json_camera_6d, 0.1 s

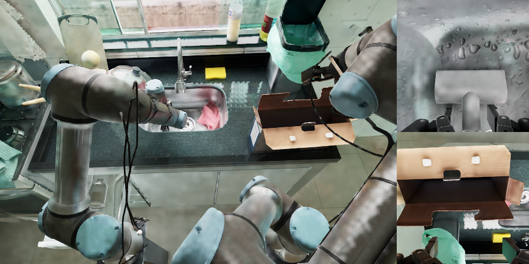R 353 -148 669, 0 6 100, -100 3 0, 88. L -163 -20 1245, 9 57 81, 1 -82 58, 50. Camera 917, -2 -53 -85
{"right": {"position": [0.353, -0.148, 0.669], "rotation": [0.035, 0.998, -0.055, -0.999, 0.035, -0.003], "gripper": 0.088}, "left": {"position": [-0.163, -0.020, 1.245], "rotation": [-0.996, 0.044, 0.083, 0.011, -0.818, 0.576], "gripper": 0.050}}

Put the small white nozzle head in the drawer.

{"right": {"position": [0.353, -0.148, 0.669], "rotation": [0.035, 0.998, -0.055, -0.999, 0.035, -0.003], "gripper": 0.088}, "left": {"position": [-0.163, -0.019, 1.245], "rotation": [-0.996, 0.044, 0.083, 0.012, -0.817, 0.577], "gripper": 0.009}}
